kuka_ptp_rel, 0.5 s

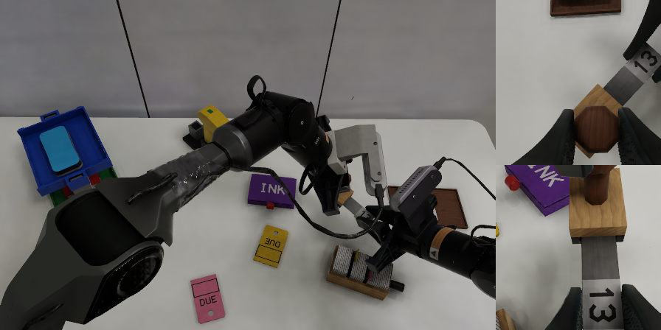R joints -2 103 -23 -47 -49 2, 335 -198 72, 66 52 -54, 68 -73 12, 22. L joints -44 134 -119 -19 52 57, 375 -146 132, 14 -51 -85, -98 2 -17, 24. Camera -2 20 688, 59 -1 -80, -2 -100 0

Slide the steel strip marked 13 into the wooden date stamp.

R: PTP_REL {A1 1.97, A2 0.30, A3 -1.90, A4 1.12, A5 1.51, A6 1.15}
R: GRIP(0.0)
L: PTP_REL {A1 -0.03, A2 0.14, A3 0.06, A4 0.06, A5 -0.22, A6 -0.08}
L: GRIP(0.0)
